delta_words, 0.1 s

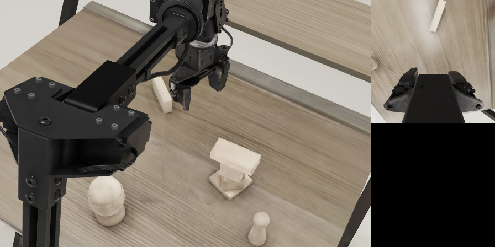R 19 492 450, -1 100 -1, 76 1 65, 51. Camera 601, 0 78 62, 100 0 0

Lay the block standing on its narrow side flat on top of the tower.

R left 22 down 11 away 29 cw 5 tipleft 1 open 1
